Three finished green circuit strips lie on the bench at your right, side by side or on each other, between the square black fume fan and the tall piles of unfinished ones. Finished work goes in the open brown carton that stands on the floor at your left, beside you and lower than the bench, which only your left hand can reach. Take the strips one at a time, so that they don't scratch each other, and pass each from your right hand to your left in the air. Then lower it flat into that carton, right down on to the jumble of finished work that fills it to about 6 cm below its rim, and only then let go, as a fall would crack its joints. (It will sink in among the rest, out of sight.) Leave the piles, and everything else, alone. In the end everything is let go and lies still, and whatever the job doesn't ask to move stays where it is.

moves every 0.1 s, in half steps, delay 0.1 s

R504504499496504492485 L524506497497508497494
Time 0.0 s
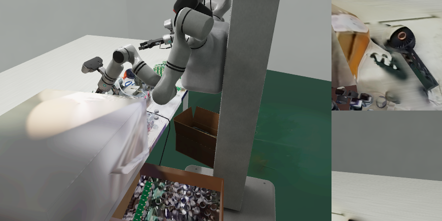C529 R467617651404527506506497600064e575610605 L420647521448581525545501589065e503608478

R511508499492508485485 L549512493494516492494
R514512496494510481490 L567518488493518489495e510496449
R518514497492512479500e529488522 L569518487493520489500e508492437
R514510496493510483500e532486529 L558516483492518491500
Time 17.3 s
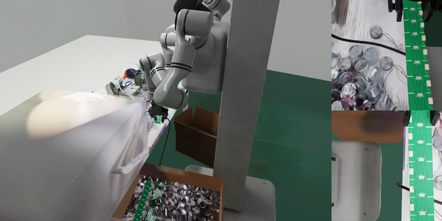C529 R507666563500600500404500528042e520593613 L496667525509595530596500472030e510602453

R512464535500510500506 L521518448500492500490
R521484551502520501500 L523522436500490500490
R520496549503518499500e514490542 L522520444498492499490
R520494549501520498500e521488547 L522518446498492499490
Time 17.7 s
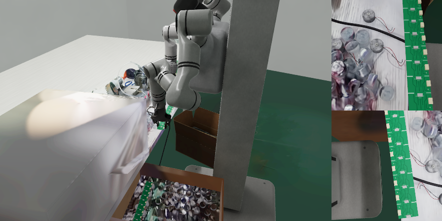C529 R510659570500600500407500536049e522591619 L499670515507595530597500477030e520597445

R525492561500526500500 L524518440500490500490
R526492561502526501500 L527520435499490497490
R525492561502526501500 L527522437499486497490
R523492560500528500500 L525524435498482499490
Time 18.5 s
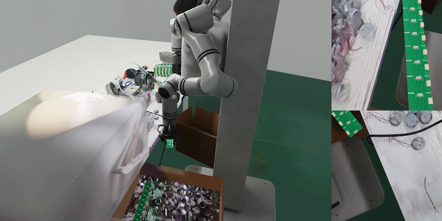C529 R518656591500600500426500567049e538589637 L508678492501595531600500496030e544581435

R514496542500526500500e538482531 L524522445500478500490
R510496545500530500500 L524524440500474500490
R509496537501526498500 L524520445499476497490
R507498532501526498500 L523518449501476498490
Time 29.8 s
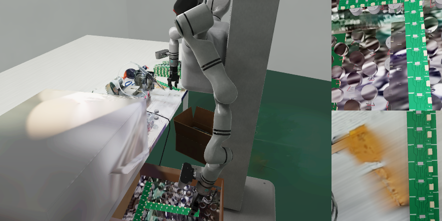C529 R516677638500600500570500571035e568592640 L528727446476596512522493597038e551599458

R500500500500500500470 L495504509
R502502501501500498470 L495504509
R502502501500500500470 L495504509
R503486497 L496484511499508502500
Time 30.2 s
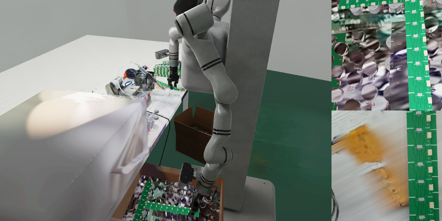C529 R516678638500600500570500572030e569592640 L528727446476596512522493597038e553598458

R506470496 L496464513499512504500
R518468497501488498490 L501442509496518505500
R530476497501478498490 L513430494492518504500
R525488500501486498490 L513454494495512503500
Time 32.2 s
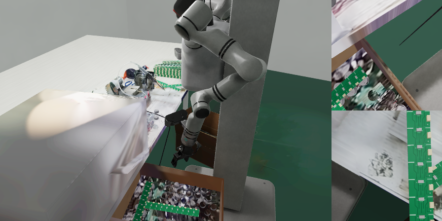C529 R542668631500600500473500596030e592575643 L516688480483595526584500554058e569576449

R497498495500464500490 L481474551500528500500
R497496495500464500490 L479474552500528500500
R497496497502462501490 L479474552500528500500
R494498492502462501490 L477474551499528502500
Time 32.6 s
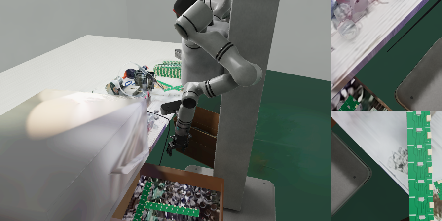C529 R542668630500600500451500587030e590573645 L513684489489595529592499538058e565580449

R491498489500462500490 L480474550499528502500
R478498476500462500490 L479474552500528500500
R468498462502464501490 L477474551500528500500
R456498448499464502490 L473474550501526503500
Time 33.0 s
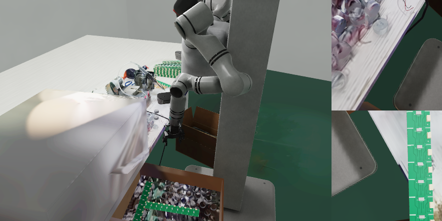C529 R540668626501600500429500571030e586574647 L510679500495595530598499519058e558588448

R451498442499464502490 L474476548501526503500
R464498461499476502490e454536493 L481484532499518502500
R466498457499478502490e453538489 L482486530499516502500
R464500450500474500490 L481486534500518500500
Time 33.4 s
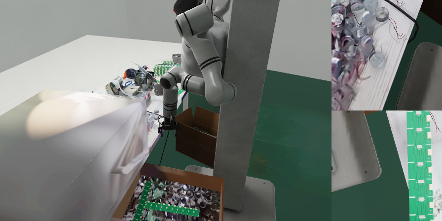C529 R533667617501600500416500554030e574581647 L506675508499595531600500504058e547595449

R460498443499474502490 L476482536502518501500
R463498446499482502490 L477484532500516500500
R463498440500484500490 L479486531499518502500
R461498433500484500490 L478484537501518503500
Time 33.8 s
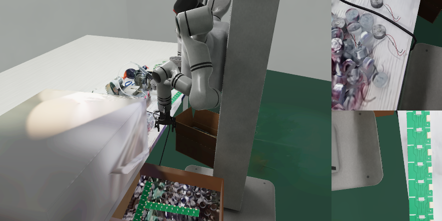C529 R525667605501600500408500540030e560588643 L502671515503595531599500490058e534601451

R474498456499488502490 L484490522500510500500
R477498455499492502490 L485492520500510500500
R474500445502494501490 L484490522500514500500
R465498428499490502490 L480486529500516500500
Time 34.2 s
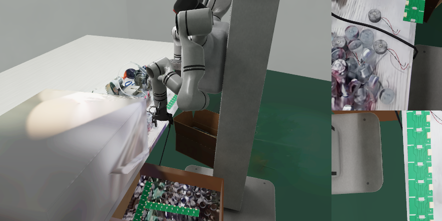C529 R520667594500600501406500534030e549593637 L499669520506595530598500481058e525604455

R479498455498494499490 L488492517500508500500
R481498456500496500490 L489492513500506500500
R476498446500496500490 L489494513500508500500
R469496427497492501490 L486492518501508503500
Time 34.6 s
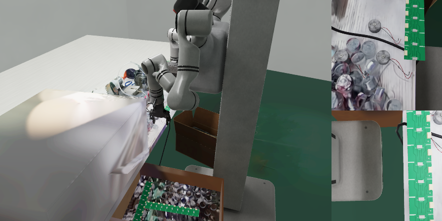C529 R515667584500600500405500531030e539597629 L496668524508595530597499475058e518605457

R481498456 L492494510
R482498458 L497498503e480494496
R481500456 Le483494493
R481498450500496500490 L497500495
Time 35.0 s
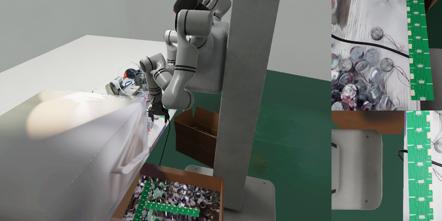C529 R512667576500600500404500529030e533598621 L496667525508595530596500473058e515605458

R483498461e461488472
R488498473e466482487
R490498478
R494500481
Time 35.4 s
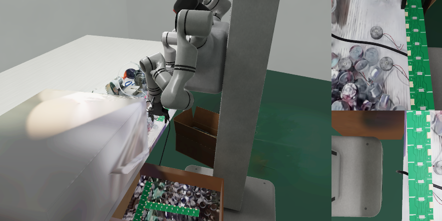C529 R509666568500600501404500528030e526596615 L496667525508595530596500473058e514605458

R494500481
R494500485e478484497
R494500487e475480500
R494500494
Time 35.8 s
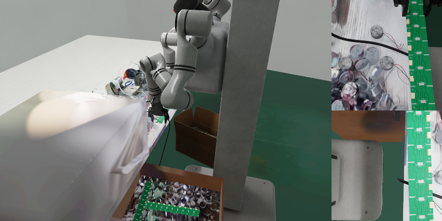C529 R508666565501600500404501528030e523595613 L495667525508595530596500473058e514605457

R494500494
R495500490
R497500491e481482500
R497498495e484482505
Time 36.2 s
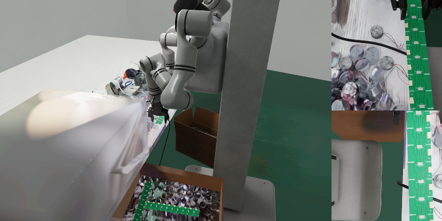C529 R507666562501600500404501528030e521593613 L495667525508595530596500473058e514605457

R497498503
R499500504
hold
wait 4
L500500500500500500460
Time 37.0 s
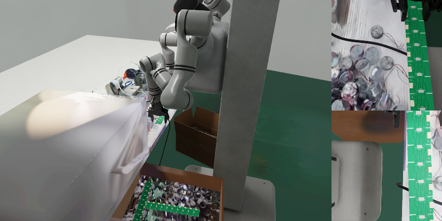C529 R507666563500600500404500528030e519592613 L495667525508595530596500473058e514605457

L500500500500500500460
L500500500500500500460
L499500502500500500471
L499500502500500500471
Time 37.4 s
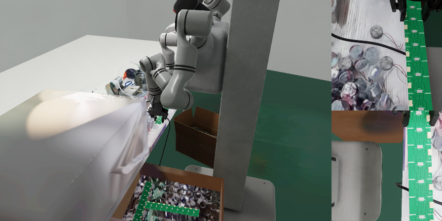C529 R507666563500600500404500528030e519592613 L496667525508595530596500473030e514605457

L500500500500500500471
R500500500500500500514
R500500500500500500512
R500500500500500500510
hold
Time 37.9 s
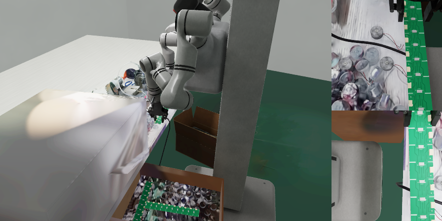C529 R507666563500600500404500528040e519592613 L495667525508595530596500473030e514605457

hold
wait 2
R502476507499500502509 L507506485
R504452514499500502509 L514512471500496500490
R511462537500512500506 L524518451498492499490
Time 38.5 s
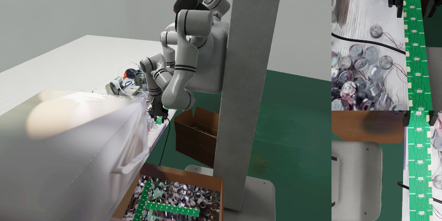C529 R507663564500600500404500528046e519591614 L496668523508595530596501473030e517604456

R519484552500522500500 L532522439498490499490
R518496548503520499500e518492542 L527518450499492497490
R520494549501522498500e521492545 L527520448499490497490
R525490559500526500500 L529520444500490500490
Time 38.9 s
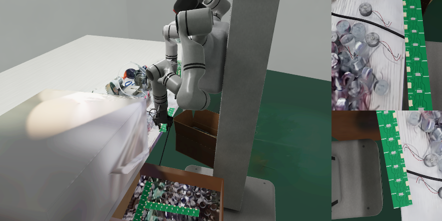C529 R511659573500600500409500541049e523590623 L501671513506595531598501480030e530599447

R526492563502526501500 L532522439498490499490
R523494560502526501500 L531522443499484497490
R522492562500530500500 L534526442499478497490
R521494557500528500500 L531524443499480497490
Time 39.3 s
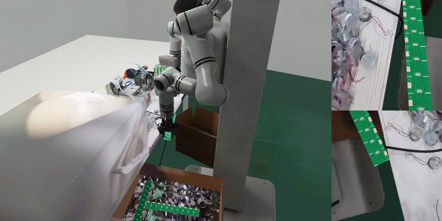C529 R516657585499600500418500557049e532589632 L507676501503595531600500490030e544590442

R521494557501530498500 L531524443501478498490
R520492561501534498500 L532526441500472500490
R514496547500526500500 L527520454499478497490
R514498540500526500500 L526518458499478497490
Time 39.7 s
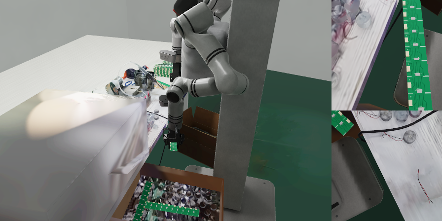C529 R520656595500600500431500572049e542587640 L513681490499595530600500506030e556581441

R511494544500534500500 L525522449500472500490
R509496537503526499500 L527520454499478497490
R504498533500526500500 L524518457500478500490
R501498536500534500500 L524522453502470501490
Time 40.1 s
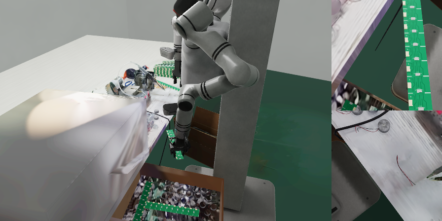C529 R521655602499600500446500584049e550586644 L516685483492595531598501521030e562576442

R502498545501542498500 L534526440499464497490
R502498540500542500500 L528522446500466500490
R500498540500542500500 L527522450500466500490
R500498540500540500500 L527522450499464497490
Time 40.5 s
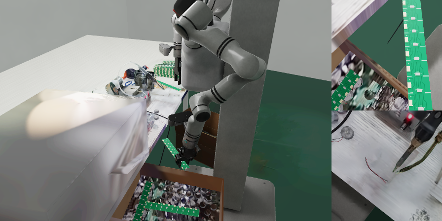C529 R521654610500600500473500596049e557585646 L522690471486595527590501544030e567571444

R500498540500540500500 L525520456501466498490
R500498538501540498500 L522520459503466499490
R500498540501540498500 L520518464503464497490
R500498540500540500500 L513516473503464497490
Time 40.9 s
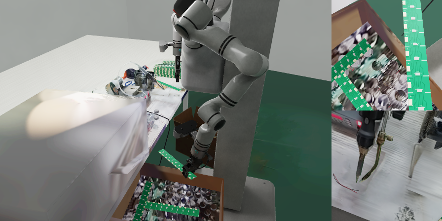C529 R520654618500600501501499600049e562584647 L527694462482595524576499564030e569570445

R500498540500540500500 L507514483503466497490
R500498538498540499500 L506512489506466496490
R500498538498540499500 L505510491506466494490
R500498538500540500500 L505510491506466494490
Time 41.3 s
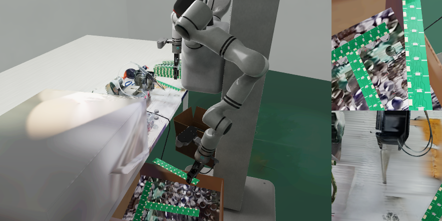C529 R520653626500600500530500595049e566583647 L528696458479595522558494581030e570572448

R498498537500540500500 L504510493506468494490
R499498535500538500500 L504510493506470494490
R501498523500524500500 L501508498505482497490
R500500519500520500500 L501506498504484499490
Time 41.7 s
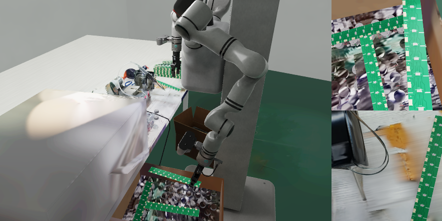C529 R519653632499600500550500586049e568583647 L529698456479595521543489590030e570573449

R500500519500522500500 L501506498503482497490
R500498519500520500500 L501506496503484497490
R501498517501516498500 L501504498503488499490
R501500511501510498500 L500502500503492499490
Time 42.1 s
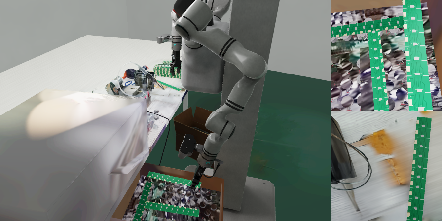C529 R519653636500600500563500578049e569583647 L529699455478595521531487594030e570574450

R499498508500508500500 L501502503503492499490
R497498510499510502500 L503504499503492499490
R498498512500512500500 L501504498503490499490
R500500513500512500500 L500504500501490498490
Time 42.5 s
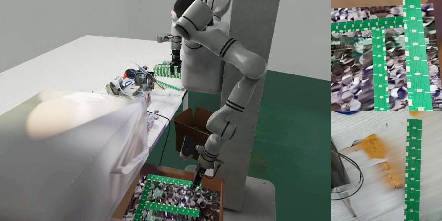C529 R519653637500600500567500575049e569582647 L530700455478595521527485595030e570575450

R499498510500510500500 L497502501501492498490
R500500506500506500500
hold
hold
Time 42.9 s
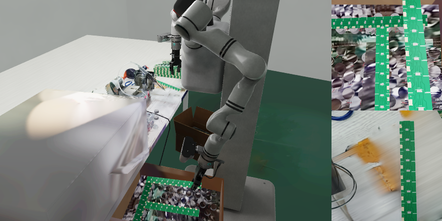C529 R519653639500600500570500571049e569583647 L530700455478595520522485596030e570575450

hold
R497528503 L500528500
R496558505 L500556500
R501546498 L496544507
R499548497 L490544511
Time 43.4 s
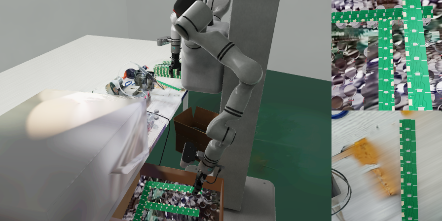C529 R519660640500600500571499571049e570585645 L530707454478596520523485596030e567582452

R496558501 L496552505
R499558497 L494552511
R497532497 L492530512
R499526496 L493524508
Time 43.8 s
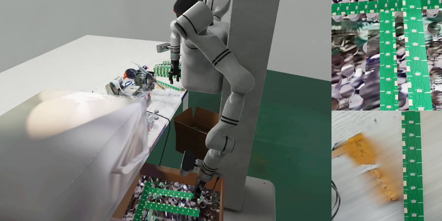C529 R518669640500600501570500571049e570589643 L530715454478596520523485596030e563589455

R501528498 L497526503
R503530497 L496526505
R501524498 L495522509
R499520496 L496518507
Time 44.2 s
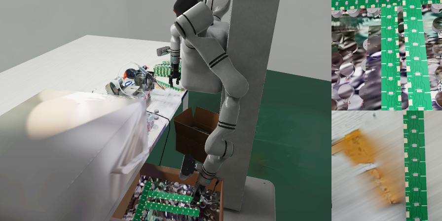C529 R518675640500600501570500571049e571590641 L530721454478596520523485596030e559594457

R499516497 L496514507
R501510498 L496508505
R501508498 L498508506
R501512496 L499510504
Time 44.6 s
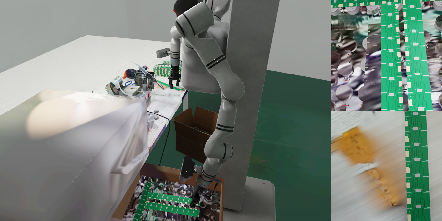C529 R518677640500600501571500571049e570591640 L530723454478596520523485596030e556596458

R501512496 L498510506
R501512498 L496510505
R501510498 L498508506
R501506496 L498506506
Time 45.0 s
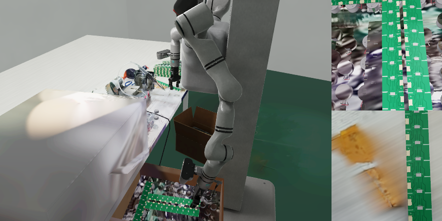C529 R518679640500600501571500571049e570592640 L530724454478595521523484596030e555597458

R499504496 L498506506
R499504496 L498504506
R501504496 L498504506
R501504496 L498506506
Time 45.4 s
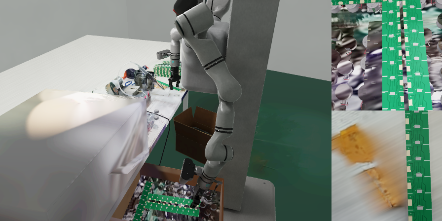C529 R518679640500600501570500571049e570592640 L530724454478595521523484596030e554598458

R501504496 L498506506
R501504496 L498504506
R501504496 L496504505
R501504496 L498504506
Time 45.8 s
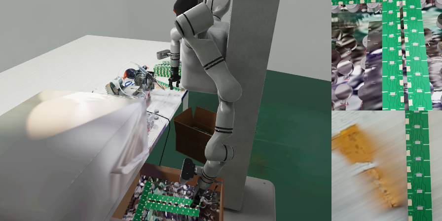C529 R518679640500600501570500571049e570592640 L530724454478595521522484596030e554598458

R501504496 L498506506
R501504496 L498506506
R501504496 L496504505
R501504496 L496504505
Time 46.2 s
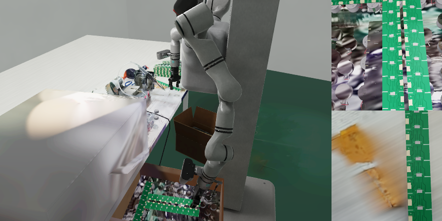C529 R518679640500600501570500571049e570592640 L530724454478595521522484596030e554598458

R501504496498500499460 L498504506500500500514
R501504496498500499460 L498504506500500500510
R497504495497500501461 L498504506500500500508
R498502493499500502470 L498506512
